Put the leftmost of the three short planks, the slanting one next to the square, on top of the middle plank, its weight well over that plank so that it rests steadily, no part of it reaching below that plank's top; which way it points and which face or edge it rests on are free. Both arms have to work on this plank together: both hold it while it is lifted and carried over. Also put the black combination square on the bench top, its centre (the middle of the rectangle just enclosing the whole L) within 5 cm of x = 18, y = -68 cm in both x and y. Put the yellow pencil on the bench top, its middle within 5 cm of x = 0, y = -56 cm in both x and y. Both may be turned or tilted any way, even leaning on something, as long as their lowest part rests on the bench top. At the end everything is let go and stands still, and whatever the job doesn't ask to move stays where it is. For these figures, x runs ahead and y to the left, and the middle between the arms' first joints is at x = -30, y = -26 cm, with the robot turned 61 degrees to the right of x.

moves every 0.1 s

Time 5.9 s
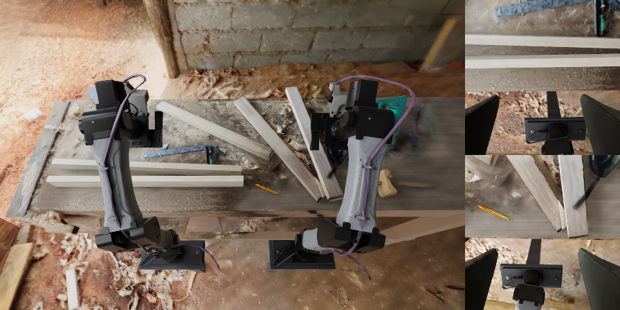C563 R565667344498589545600502500087 L429665347501587550600499499087

R496504503500498500500 L502504505501497500500
R493507505501495500500 L504508511502495500500
R486514511502491500500 L507514521505489500500
R479518514503487500500 L509518527507485501500
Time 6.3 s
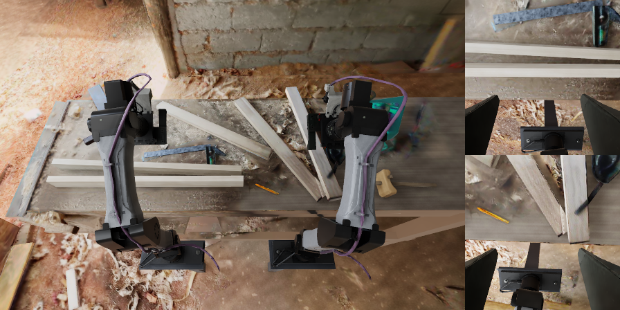C563 R564672347497589545600501505087 L432670353499585552600499503087

R481513509502488500500 L507513518506485501500
R479512508503487500500 L506511516506483501500
R476513512505485501500 L505511522509481501500
R476514511504485501500 L505511521509481501500
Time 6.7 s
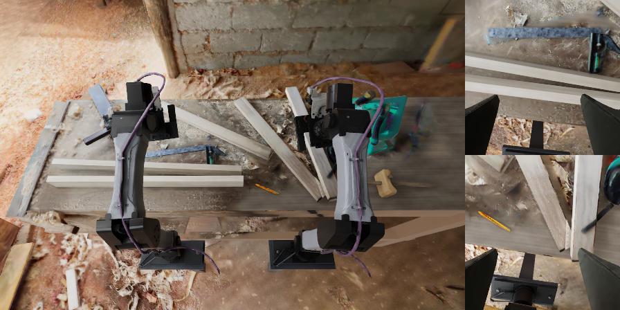C563 R557679352491589545598500518087 L435677361492582556599499516087

R475515510503484501495 L505513521508480501495
R473516513504483501495 L505515525509479501495
R475516512503484501500 L504515524508480501500
R475519512502483501500 L503521526506479501500
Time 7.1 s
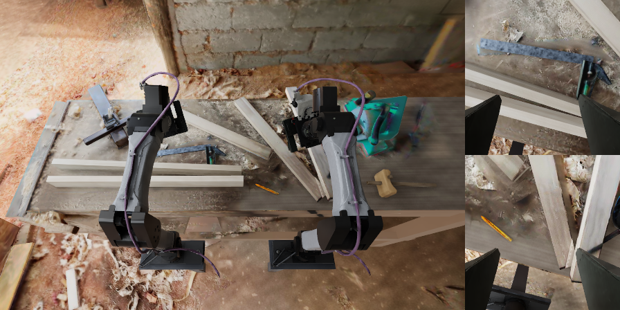C563 R550684357485587547595499533083 L439682370482577561595497531083

R473522515502482501500 L504523529507479501500
R475521513501483501500 L503520526506480501500
R474522513501483501500 L503521526506480501500
R473522515502483501500 L503520530508479502500
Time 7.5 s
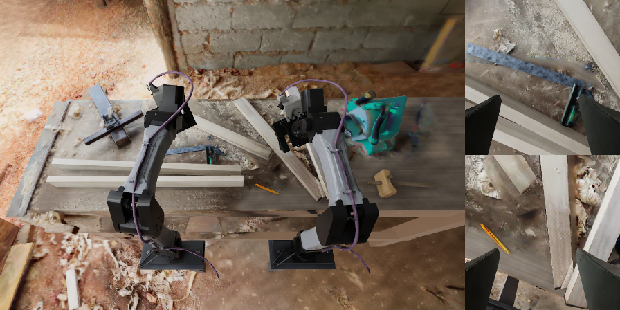C563 R544691363478586546588498547083 L443690379472573562588494546083

R474521513501484501500 L503518527508481502500
R474523512501483501494 L503521527508480502494
R473523514502482501494 L503520529509479502494
R474521513501483501500 L503517527509480502500
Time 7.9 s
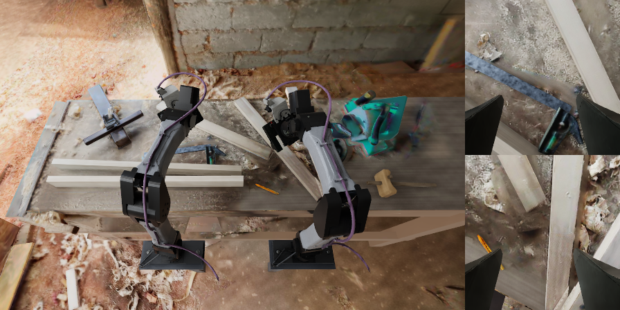C563 R536699368471585544580496560077 L446700387461570560580493560077

R473523512501482501500 L504515531510480502500
R472524514502482502500 L504507537514479502500
R474521512501483502500 L504501537515481502500
R473524512501483501500 L505504536514481502500
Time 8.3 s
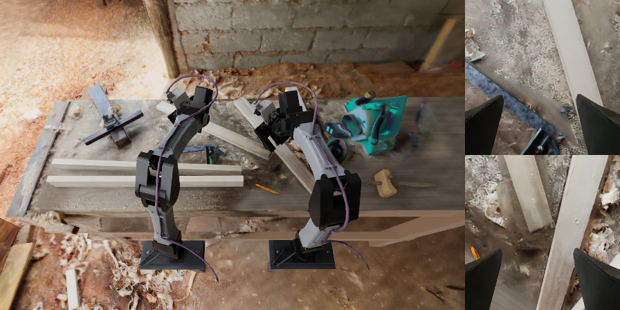C563 R530707373465585540569495572077 L449709396450566556569491572077

R472524514502482501500 L505505538515480502500
R472522514502483502500 L506505536514481502500
R474524513501484502495 L505511533512482502495
R476522514503487502495 L505511532512484502495
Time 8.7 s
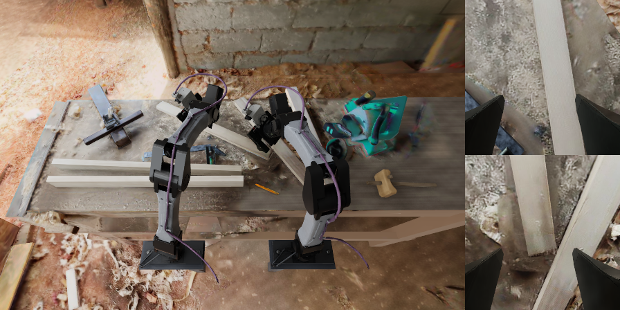C563 R523716377460585534558495581074 L452716405441562552557487581074

R477518514503488502500 L504510530512486501500
R479515510502490502500 L503507525511488502500
R485509507502493502500 L501499518509491502500
R487505508502495503500 L501497515508494502500
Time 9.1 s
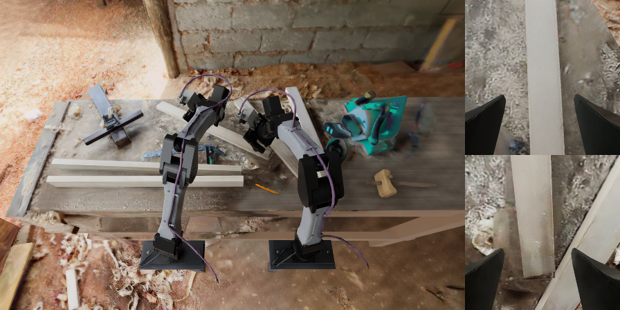C563 R519722380458585532552494585073 L454722411436559549549483585073

R489504506502496503500 L501498513507496501500
R489508505501497503500 L501500513506497502500
R489508503500497502500 L502501513505497502500
R490509501499497502500 L502500512505498502500
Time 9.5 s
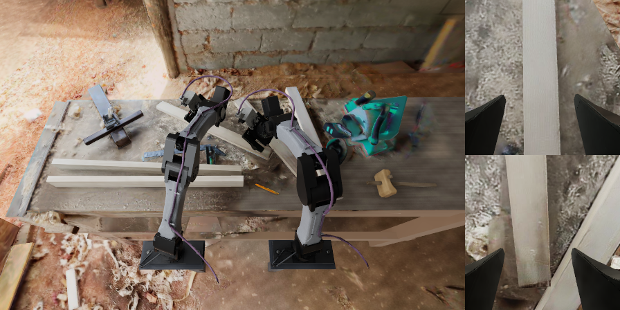C563 R518724382457584533551492586073 L454725412435559548548482586073

R491510500499497502500 L502499512505498501500
R491509501500497502500 L501498511505498502500
R491510500499497502500 L501500512505498502500
R492509498499497502500 L501498511505498502500
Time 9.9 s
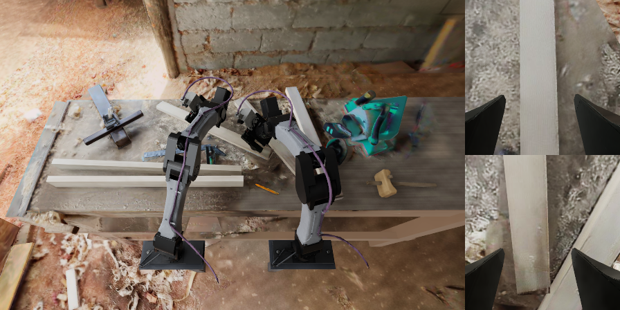C563 R517726383456584533550492586073 L455728413435559548547482586073

R493507498499498502500 L501494510505498502500
R493504498 L501491509505498501500
R493503498 L501489509505498501500
R493503498499498501500 L501491508505499502500
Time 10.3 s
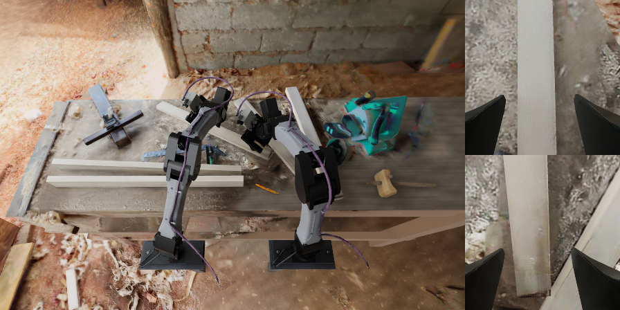C563 R517727383456584533550492586073 L455728414435558549547480586073

R494503498 L501492507504499502500
R495502499 L500495505503499502500
R497501500 L500496504
R498499500 L499498502
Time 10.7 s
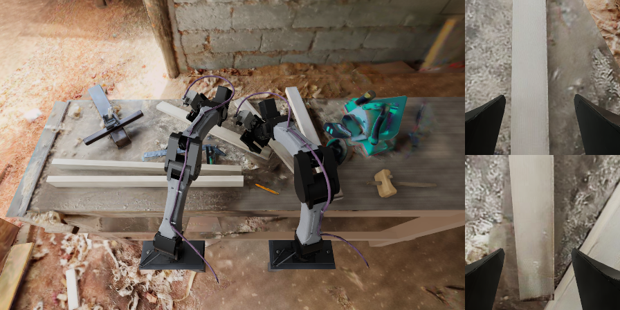C563 R516728382455584532549493587073 L455726416434556550547479586073

R498499501
R499498501
R499498501
R500498501
R500498501
R500498501
R500498501
R500499501
R500498502
R500498501
R500499501
R500499502
hold
R500498501
hold
R500499501
hold
R499506501498499500500 L499507498498499500500
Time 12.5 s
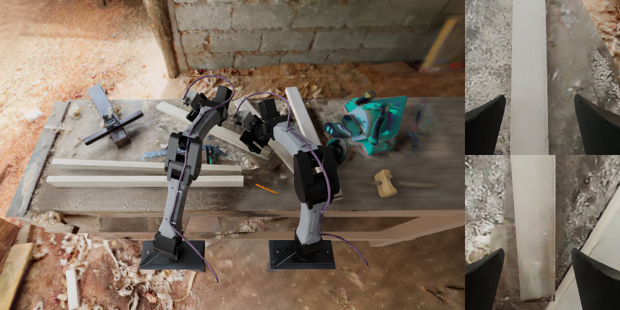C563 R515728382455584532549493587073 L455726416433555550546478586073

R498514500496499499500 L498514497497499500500
R499524498494499498500 L497524496495499501500
R499531496491499498500 L497529495493499502500
R499525496493499498500 L497526496494499501500
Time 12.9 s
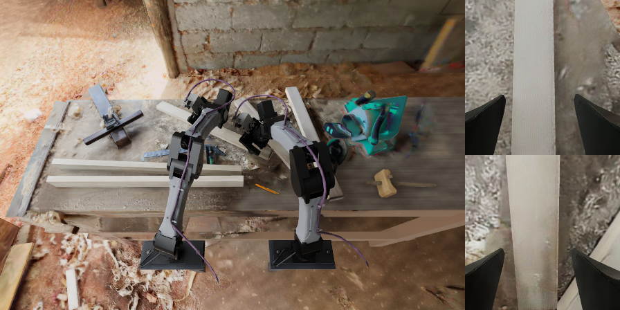C563 R515735382457586526549498587073 L455733415432557547546483587073

R499516498496499499500 L497519497496499501500
R499508499 L498513498
R499507499498499500500 L498517498497500500500
R499507499 L498518497496500500500
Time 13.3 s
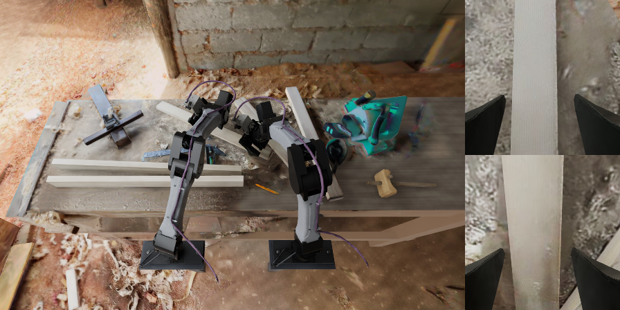C563 R515737382457587524548500588073 L454734416431556546546484587073

R499508498 L498520497496500500500
R500508497497499500460 L498520496495500499460
R500508496497499500460 L499520495495500499460
R500508495497500500460 L500518495496500498460
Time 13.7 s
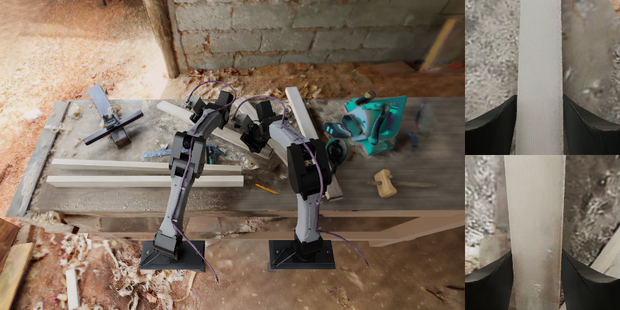C563 R515737383457587524548499588045 L454735416430555546546486588046

R501508495497500499460 L500517496496500497460
R501508495497500499460 L500518496496500497460
R501508495497500499460 L501517496497500497460
R501499495499500500490 L500503497499501497490
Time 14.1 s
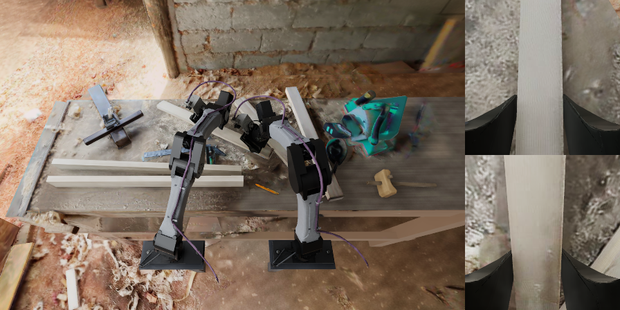C563 R515737383457587524548500588045 L454735416430555545546486588046

R501490495501500500490 L499490497501501497490
R501478495503500500490 L499476497503501497490
R501466495505500500490 L500463496504501497490
R500456497507500500490 L500451496506501497490
R500447498509500501490 L500440497508501497490
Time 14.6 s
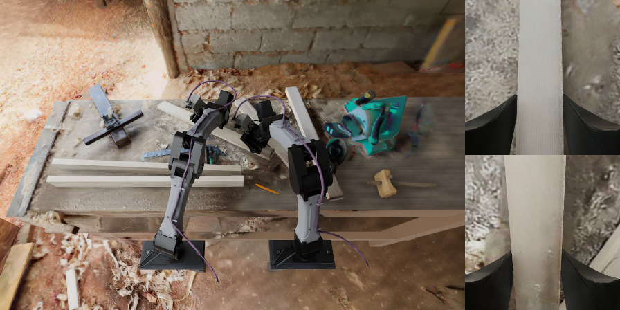C563 R516735381458588523549500587045 L455734414431557545547487587046

R498452502510499501490 L498442499509500498490
R496459504510499503490 L494446501510499500490
R495467505509498503490 L492450501510498501490
R495470504508498503490 L492453501509498501490
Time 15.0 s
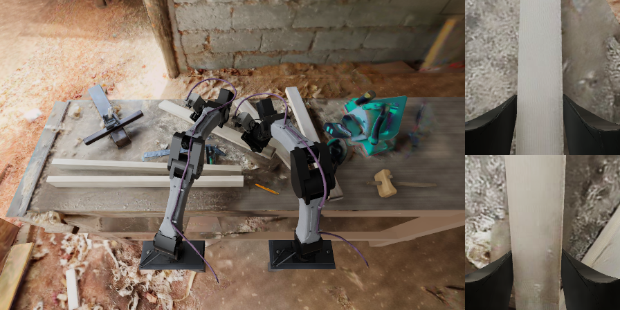C563 R516732380459588525549499587045 L456731414433558546547485587046

R495470504508498503490 L492453501509498501490
R495470504508498503490 L492453501509498501490
R495472504507498503490 L492456501509498501490
R495478503506498503490 L493464501507499501490
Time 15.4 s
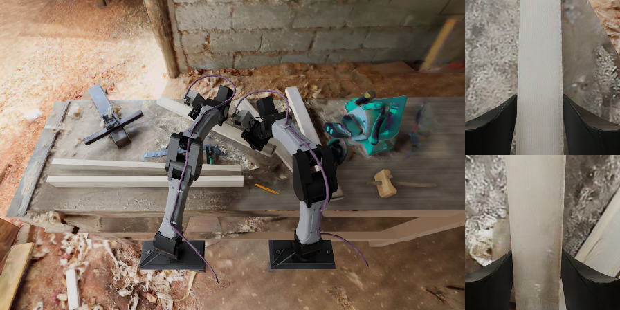C563 R516726381458586529549494587045 L455724414433556548547481586046

R496487502503499502490 L495476501505499501490
R497496502 L496488501
R498501501 L497496501
R499502501 L498498501
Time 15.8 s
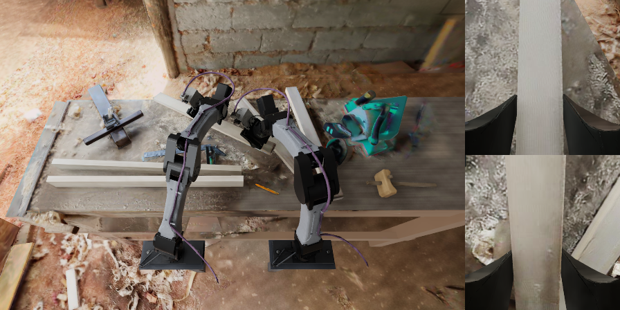C563 R515723381458585531548493587045 L454720414432554550546479586046

R499503501 L499498501
R499502501 L499498501
R499503500
R500503500
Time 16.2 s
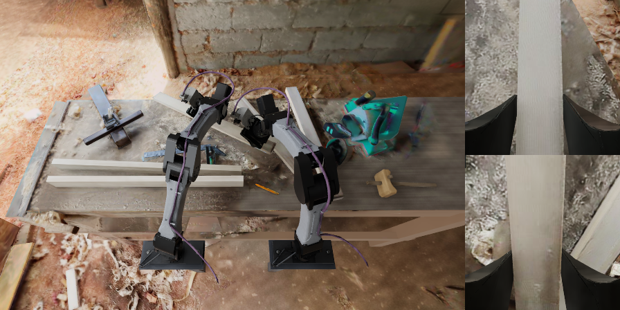C563 R515723382457585531548492587045 L454720415432554550546479586046

R500504499
R500504499
R500504499
R500504499
R500504499
R500504499
R500503499
R501503499
R501503499
R506502495500502499490 L510500501500502499490
R512502491500504499490 L518500501501504499490
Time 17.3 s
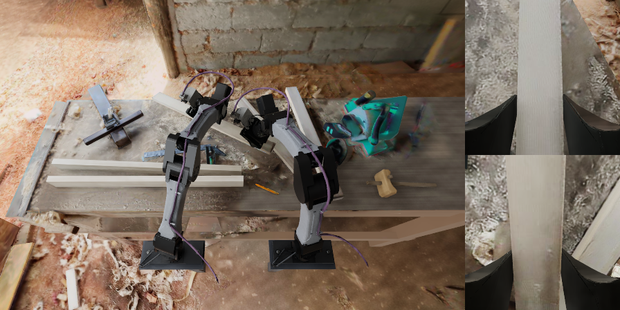C563 R515723382456585531548493588045 L454720415432554550546479586046

R522502484501507499490 L532500502501507499490
R532501475501510498490 L544501501501510498490
R534498474500511496490 L547501501502511497490
R534497475501511496490 L548501501502511496490
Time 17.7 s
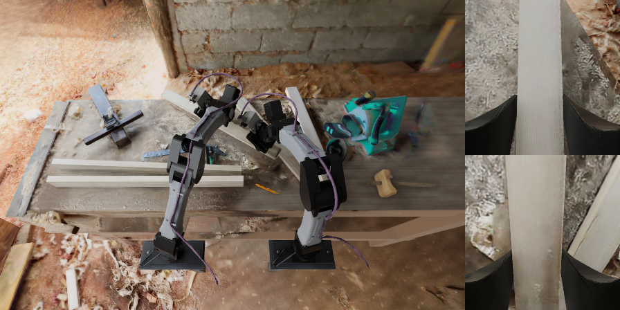C563 R522724377459584535554492584045 L464720415436552556553478582046

R533498474501512496490 L548501500501511496490
R536497472502513497490 L552500500502512496490
R527497480502510496490 L540500501501509495490
R527498480501510496490 L540501501501509496490
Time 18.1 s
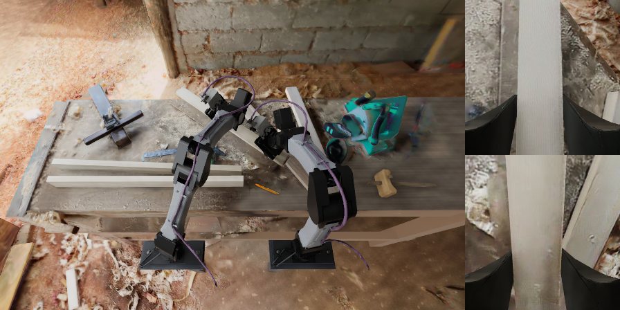C563 R529723371464585539562490578045 L475720414442552562561477576046

R529499479501511497490 L544501501501510496490
R535499475502513496490 L555501502502513495490
R529499481502511496490 L545502503501511495490
R528500482502511496490 L546503504501511495490
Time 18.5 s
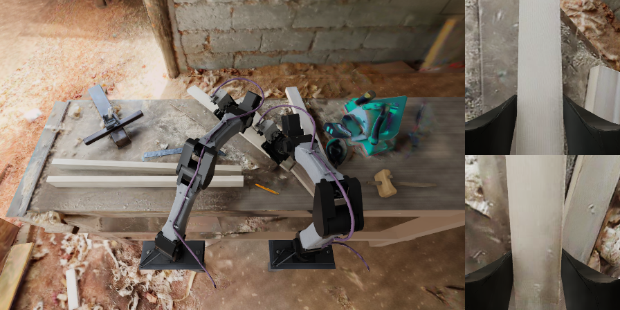C563 R536723366469584543568488572045 L485719413448552568567474570046

R529501480501512497490 L549504504500512496490
R535501477501514496490 L559504504500514495490
R529503481501512496490 L550508504500512495490
R529506480500513496490 L551514504499512495490
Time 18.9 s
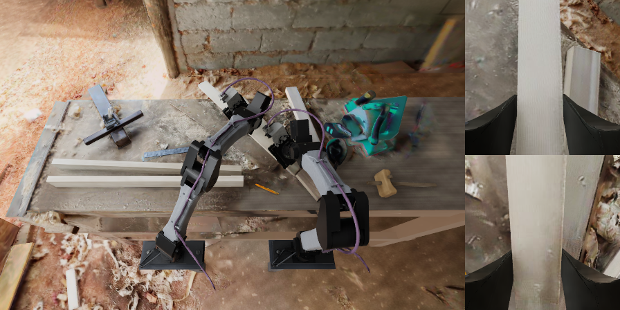C563 R543721362473583548574486566045 L496716413455550574572472563046

R530508478499514496490 L554516503498513495490
R535508475500515495490 L563516502499514494490
R528506480500512495490 L551515502499511494490
R526508482500512496490 L548517502498511495490
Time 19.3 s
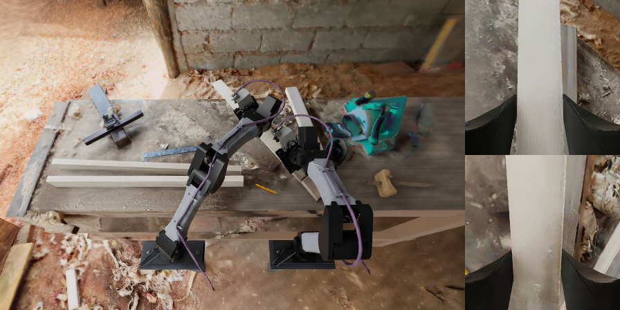C563 R550722357479583551579484559045 L508716412463550578578471556046

R524510483499512497490 L545518502498510496490
R524512481499512497490 L548520501498511496490
R522512482498511497490 L544522500497510496490
R518510485498509497490 L535520500497508496490
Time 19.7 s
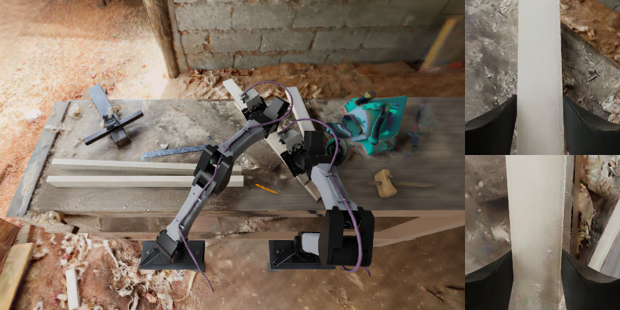C563 R555723355483583553583484553045 L517718413469550581582471550046

R514512487498507497490 L528521500497506496490
R511514488498506498490 L524523500497505497490
R510516488498506498490 L523525500497505497490
R510516488497506499490 L521526499496505498490
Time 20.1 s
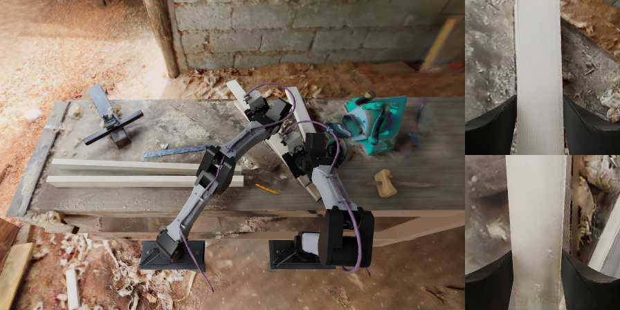C563 R556725354484583553585484551045 L520720412470551581583471549046

R509516489497505499490 L520526500496504498490
R509516490497505499490 L519526500496504498490
R508518490496505499490 L518528500496504498490
R507517489496504499490 L516527499496503498490
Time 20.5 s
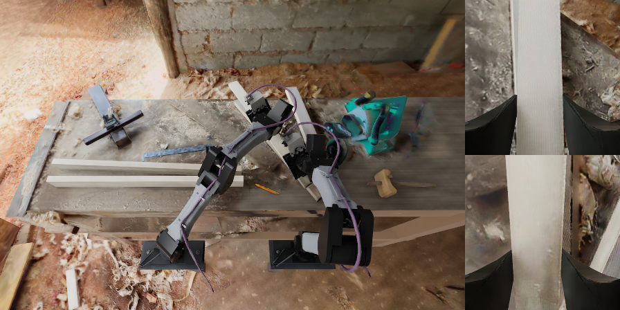C563 R557727354484583553585485550045 L521722413471551581583472548046

R507514489496504499490 L516524499496503498490
R506511490497504499490 L515521498497503498490
R506511490497504498490 L515519498497503498490
R506510490497504498490 L514519498497503498490
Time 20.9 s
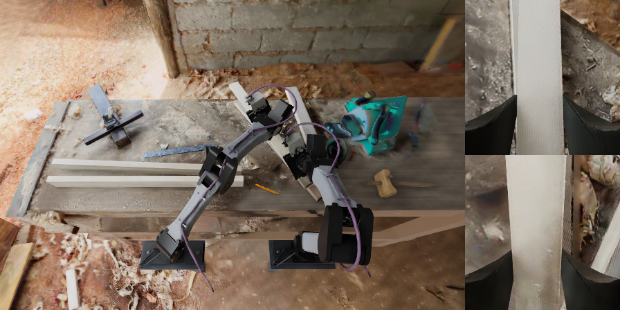C563 R557728354483584552586486550045 L522723413471552581583473548046

R506510490497504498490 L514519498497503497490
R505509491497503498490 L512517498497503497490
R504505494 L508512499498502498490
R503502497 L505504501
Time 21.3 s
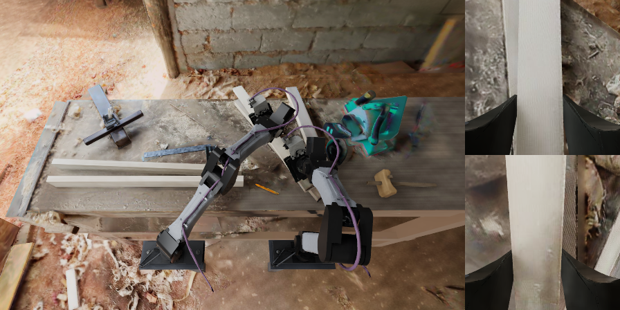C563 R558730351486585551587486547045 L525728412474554580585473546046

R501500499 L502500502
hold
hold
hold
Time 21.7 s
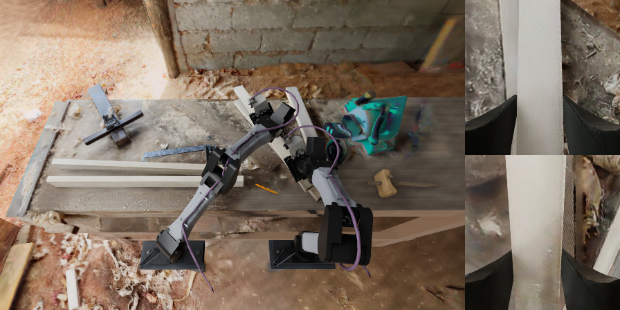C563 R558730351486585551587486547045 L525728412474554580585473546045

R500500499500500500524 L499500500501499499540
R500500499500500500524 L499500500501499499540
R500500499500500500521 L498501499500500500533
R502497502 L494507494496501505500
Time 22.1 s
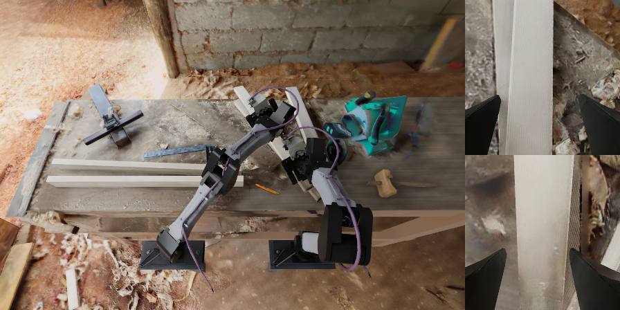C563 R558731351485585550587488548068 L526726414475552582582466547084

R503497502 L495508494495502505500
R502497502 L495507494496502505500
R502498502 L497505496497502504500
R502492502504500499500 L497497495498502503500
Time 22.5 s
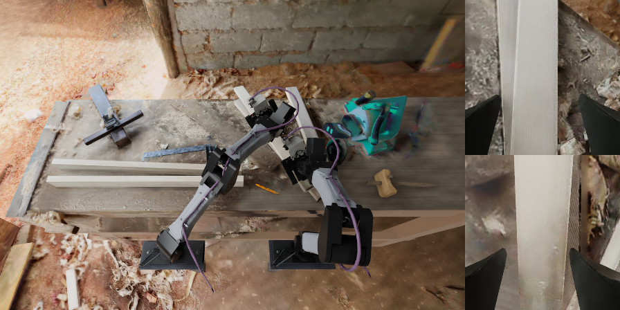C563 R558730351485585550587487548068 L526727413474553581583469547084

R502487502506500499500 L497488495499502501500
R502474502511500498500 L496468493502501499500
R502467501514501498500 L495445492505501496500
R499468499513499498500 L485446486502504496496
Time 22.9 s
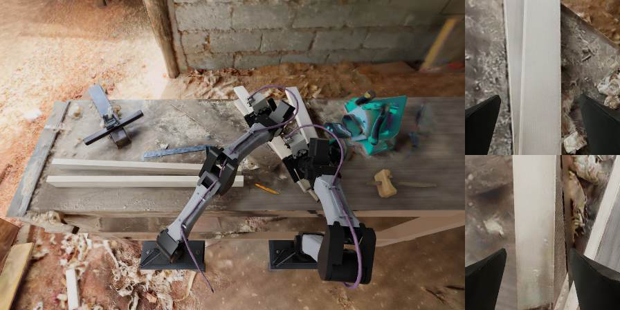C563 R558720352486577562587479546068 L524720410475553581583469546083

R497474497510498498500 L476458480498507498500
R496483495506498498500 L473478476494508500500
R490491492502495498492 L467496477491509502494
R485496490499492497492 L464506477489510503494
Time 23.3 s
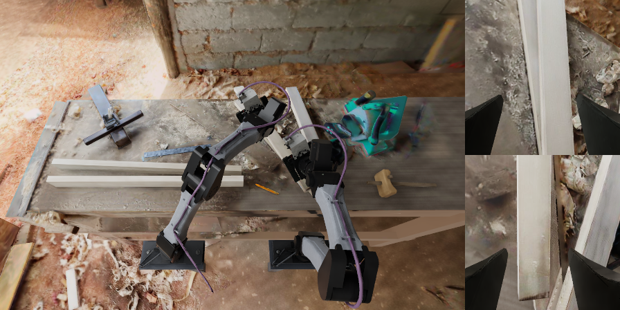C563 R555713350484572567584475547063 L515712403481556580586470541077

R482498490497490497495 L463509475488511504500
R481498491496489496492 L465505474488511503495
R480496493496488496492 L466502474489512502495
R478492496497487496495 L467501474489512502500
